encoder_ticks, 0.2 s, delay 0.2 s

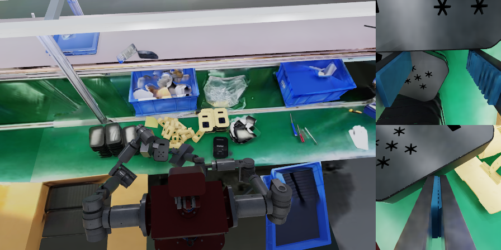R joints 145 -96 -1 83 24 -56 -131, 395 81 79, 45 53 -72, 77 -64 1, 0. L joints -125 -95 133 -88 -25 114 48, 414 197 90, -2 -6 -100, -99 16 1, 56. Camera -112 2 1376, 47 -3 -88, -8 -100 -1
3703,957,2037,2988,2320,1407,559,0,628,964,3559,1044,1760,3347,2595,56

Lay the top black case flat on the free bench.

3707,1099,2094,3145,2435,1348,415,0,655,874,3638,1057,1791,3320,2437,56
